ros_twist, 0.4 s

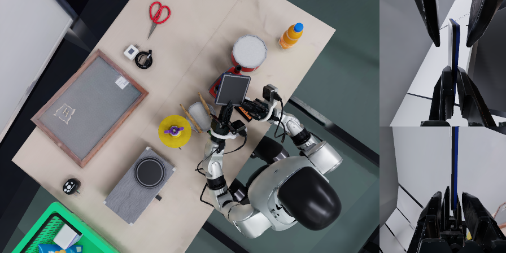R 279 -79 241, 68 49 55, 66 -7 -75, 27. L 302 -46 256, 48 -73 49, 65 -7 -75, 6. Camera 257 149 1194, 7 -6 -100, -66 -75 0

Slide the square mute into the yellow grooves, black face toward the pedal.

right_twist: {linear: {x: -0.001, y: 0.000, z: 0.000}, angular: {x: 0.01, y: -0.01, z: 0.00}}
right_gripper: {position: 0.000}
left_twist: {linear: {x: 0.000, y: 0.000, z: 0.000}, angular: {x: 0.00, y: 0.00, z: 0.00}}
left_gripper: {position: 0.000}
